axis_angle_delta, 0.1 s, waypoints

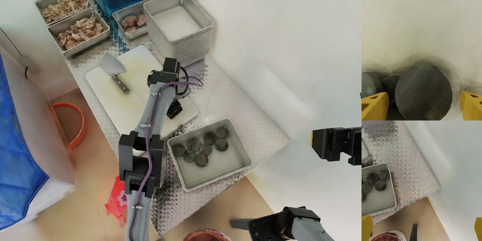R 176 -279 357, 63 -14 -76, -15 -99 5, 93. L 501 48 46, 25 2 -97, -85 -48 -23, 63. Camera 93 85 750, 43 -10 -90, -22 -97 0

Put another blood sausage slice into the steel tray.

right position: 0.0 0.1 0.0; rotation: 0.02 0.68 0.73 0.5
left position: 0.1 0.0 -0.2; rotation: 0.16 -0.64 0.75 0.7; gripper: 6.4
